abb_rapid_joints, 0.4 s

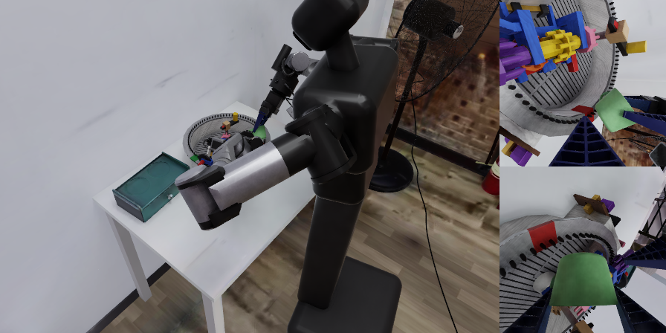R joints -4 -43 -1 -125 -77 78 111, 307 -141 168, 16 65 -74, -16 76 63, 66. L joints -57 60 -81 -130 13 31 -39, 305 -44 165, 38 -72 -58, 5 -61 79, 0. Camera -151 858 1044, 31 -65 -70, -90 -44 1
T_ROB_R: MoveAbsJ [-4.4,-43.0,-0.8,-124.6,-77.1,78.3,111.4], vmax, fine, tool0;
T_ROB_R: g_MoveTo 65.7;
T_ROB_L: MoveAbsJ [-56.7,60.2,-80.8,-129.8,13.4,31.0,-38.6], vmax, fine, tool0;
T_ROB_L: g_MoveTo 0.0;

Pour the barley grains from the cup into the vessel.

T_ROB_R: MoveAbsJ [-10.0,-40.5,-2.0,-113.0,-84.9,84.0,118.9], vmax, fine, tool0;
T_ROB_R: g_MoveTo 24.8;
T_ROB_L: MoveAbsJ [-56.7,60.1,-80.8,-129.8,13.4,30.9,-38.6], vmax, fine, tool0;
